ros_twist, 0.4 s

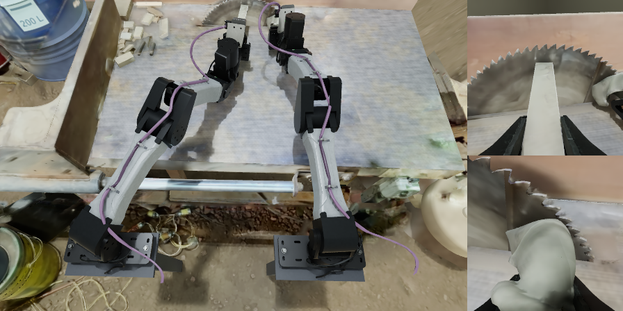R 751 -189 28, 92 14 -36, 15 -99 0, 33. L 677 -48 81, 98 -17 -1, -17 -98 -2, 23. Camera -63 -41 726, 41 0 -91, 2 -100 0

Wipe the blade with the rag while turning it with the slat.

right_twist: {linear: {x: 0.000, y: 0.000, z: 0.000}, angular: {x: 0.00, y: 0.00, z: 0.00}}
right_gripper: {position: 0.000}
left_twist: {linear: {x: -0.005, y: -0.033, z: -0.016}, angular: {x: 0.01, y: 0.06, z: 0.00}}
left_gripper: {position: 0.000}
